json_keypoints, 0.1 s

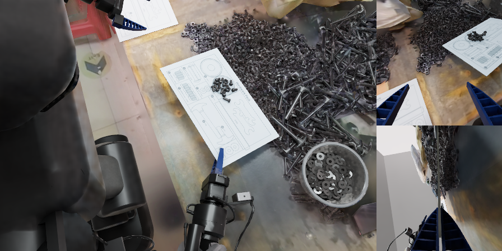R 329 -56 91, 52 84 -17, -23 -6 -97, 3. L 247 412 181, 75 -31 -58, -39 -92 -1, 102. Camera 179 -212 947, 10 29 -95, 95 -32 0
{"right": {"points": [267.2, -156.9, 111.4, 331.8, -55.5, 102.1, 326.5, -56.8, 79.7]}, "left": {"points": [156.5, 449.8, 250.6, 222.7, 355.8, 180.6, 270.4, 468.3, 181.2]}}

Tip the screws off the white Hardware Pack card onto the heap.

{"right": {"points": [272.8, -151.9, 127.7, 336.2, -50.9, 111.2, 330.4, -52.3, 92.1]}}
